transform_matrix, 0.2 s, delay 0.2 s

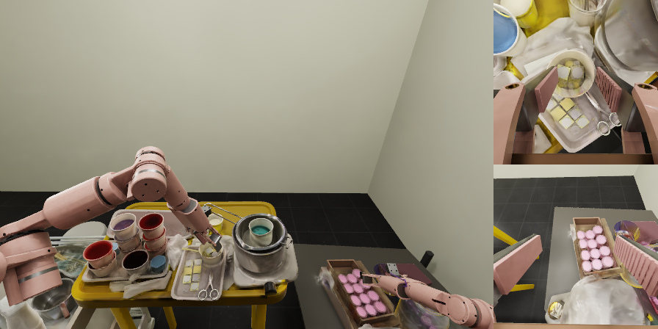R 564 -439 -129, 72 3 -69, 1 -100 -4, 81. L 525 103 73, 19 -27 -94, -57 -82 12, 48. Base. Camera 53 -1 610, 87 0 -50, 0 -100 0
right matrix: 0.690 0.008 0.724 0.564 -0.023 -0.999 0.032 -0.439 0.724 -0.039 -0.689 -0.129; gripper: 0.081
left matrix: 0.802 -0.565 0.193 0.525 -0.511 -0.817 -0.267 0.103 0.308 0.116 -0.944 0.073; gripper: 0.048
base: 0.000 0.000 0.000

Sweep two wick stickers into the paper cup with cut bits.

right matrix: 0.689 0.008 0.725 0.564 -0.023 -0.999 0.032 -0.439 0.724 -0.039 -0.688 -0.129
left matrix: 0.802 -0.566 0.193 0.515 -0.512 -0.817 -0.266 0.114 0.308 0.114 -0.944 0.112; gripper: 0.054
